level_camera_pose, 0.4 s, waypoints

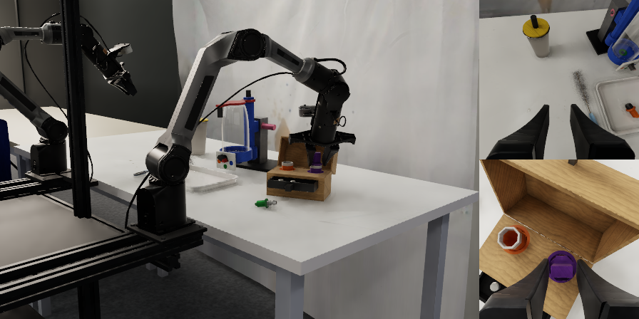R 201 257 1239, -6 87 49, 99 1 11, 31. L -340 101 1543, 52 74 41, 59 3 -80, 25. Camera 349, 0 20 98, 100 0 0
R550564560494587549599501511031 L415525636552574541559503420025

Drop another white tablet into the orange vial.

R546551553501590543600499498024 L415525636553574542560503420026
